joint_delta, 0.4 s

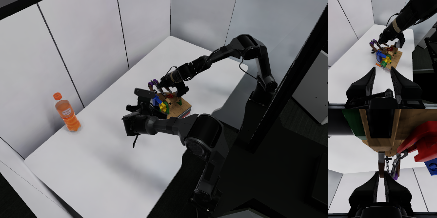R joints 48 121 -91 -46 52 -95, 422 -37 138, 62 -14 -77, 23 97 1, 11. L joints 6 91 -58 -64 63 111, 341 165 210, 26 -77 -58, -95 -32 -1, 39. Camera -38 620 937, 36 -51 -78, -82 -57 0

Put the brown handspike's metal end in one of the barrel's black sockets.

R504495507503502498489 L500500500500500500501
